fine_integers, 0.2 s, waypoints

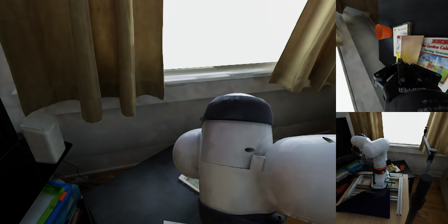R 538 -38 113, 43 -61 -67, -32 59 -74, 3. Camera 26 452 863, 73 -32 -60, -36 -93 6
53832,-3805,11303,-7035,25506,-11056,272

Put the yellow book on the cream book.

53852,-7437,10659,-7196,25516,-10657,7
